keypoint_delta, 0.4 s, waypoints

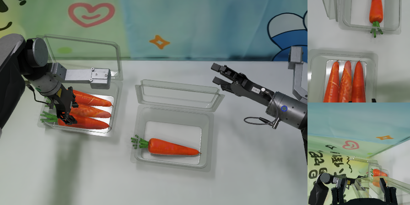R 155 760 356, -83 17 53, 20 98 0, 70. L -218 890 306, 18 97 -14, -3 -13 -99, 42. Camera 988, 0 94 35, 100 0 0

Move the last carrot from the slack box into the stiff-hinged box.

R500500500499496500500505500 L646499452488506506495500515
